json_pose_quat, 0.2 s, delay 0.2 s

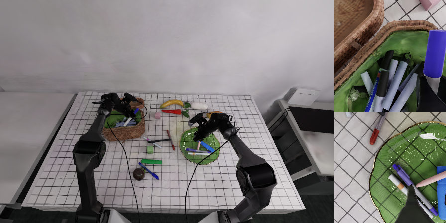R 365 -177 148, 15 22 -96, 68 -73 -6, 37. L 503 203 147, 27 -29 -92, -61 -79 7, 15. Camera -65 10 894, 63 -2 -78, 1 -100 3
{"right": {"position": [0.365, -0.177, 0.148], "rotation": [0.078, -0.923, -0.361, -0.111], "gripper": 0.037}, "left": {"position": [0.503, 0.203, 0.147], "rotation": [0.097, 0.928, -0.313, 0.181], "gripper": 0.015}}

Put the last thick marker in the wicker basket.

{"right": {"position": [0.375, -0.229, 0.123], "rotation": [0.044, -0.919, -0.387, -0.059]}, "left": {"position": [0.492, 0.223, 0.109], "rotation": [0.074, 0.923, -0.353, 0.133], "gripper": 0.000}}
